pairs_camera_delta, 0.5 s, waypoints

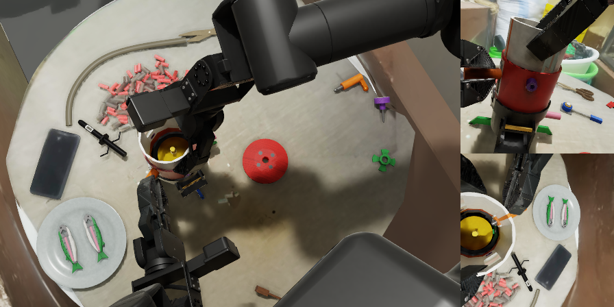R -115 -18 839, -45 42 79, -46 -87 19, 92. L -141 57 865, -21 -79 58, 41 47 78, 16. Camera 1005, 0 -22 -98

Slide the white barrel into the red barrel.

R: grip=-41 | L: position x=+2 y=+3 z=+5 rotation rx=+11.5 ry=-17.7 rz=+4.4 grip=-16
